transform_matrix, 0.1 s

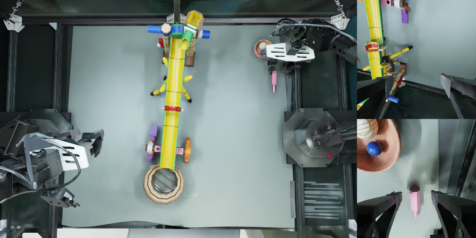R 237 -357 24, -24 1 -97, -6 -100 0, 43. L 13 209 290, 35 -29 -89, 2 95 -31, 61. Camera 3 -2 854, 7 0 -100, 0 -100 0
right matrix: 0.968 -0.057 -0.245 0.237 -0.055 -0.998 0.013 -0.357 -0.245 0.001 -0.969 0.024; gripper: 0.043
left matrix: -0.937 0.022 0.349 0.013 -0.087 0.952 -0.295 0.209 -0.339 -0.306 -0.890 0.290; gripper: 0.061

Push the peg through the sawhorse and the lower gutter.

right matrix: 0.964 -0.057 -0.258 0.233 -0.056 -0.998 0.011 -0.356 -0.258 0.003 -0.966 0.015; gripper: 0.044
left matrix: -0.936 0.024 0.352 0.011 -0.080 0.957 -0.280 0.206 -0.344 -0.290 -0.893 0.284
